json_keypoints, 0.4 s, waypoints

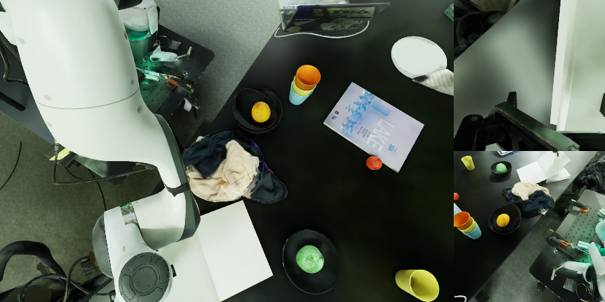R 474 -416 128, -11 -32 -94, 55 77 -33, 89. Camera 577 -191 835, -16 25 -95, 84 54 0
{"arm": {"points": [487.1, -377.2, 240.5, 444.0, -457.4, 145.3, 503.5, -373.9, 109.8]}}

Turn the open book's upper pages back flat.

{"arm": {"points": [465.8, -423.2, 202.7, 432.9, -478.6, 87.9, 494.5, -389.7, 78.6]}}
